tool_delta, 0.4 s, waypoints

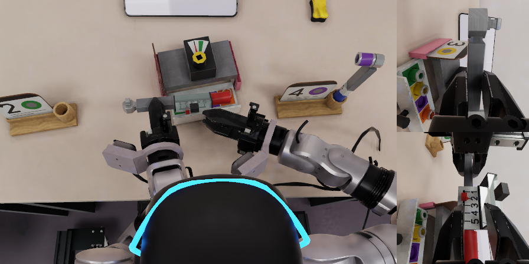R 19 509 184, -92 13 36, -3 -96 28, 18. L -80 522 211, -21 32 92, -1 -95 33, 14. Camera 671, 0 95 30, 100 0 0

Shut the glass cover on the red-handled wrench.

R501549486500501506501 L500500500500500500486
